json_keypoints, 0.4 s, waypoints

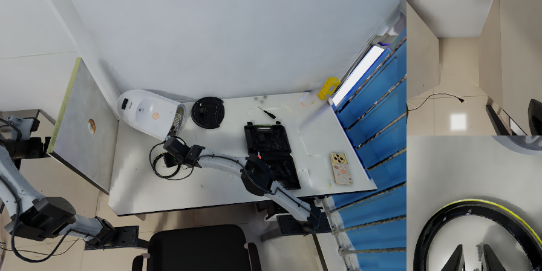R 326 175 29, 33 58 -75, 43 -80 -42, 17. L 273 567 300, 47 -1 -88, 0 -100 1, 98. Camera -102 15 956, 51 -2 -86, -6 -100 -1
{"right": {"points": [287.0, 105.7, 118.8, 318.4, 189.6, 36.8, 334.2, 160.4, 21.3]}, "left": {"points": [216.6, 568.8, 406.0, 272.9, 508.4, 300.8, 272.6, 626.6, 299.2]}}

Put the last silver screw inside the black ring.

{"right": {"points": [244.5, 65.4, 192.3, 259.4, 123.6, 86.8, 275.1, 91.0, 77.6]}, "left": {"points": [216.5, 568.8, 406.1, 273.0, 508.4, 301.0, 272.7, 626.6, 299.3]}}
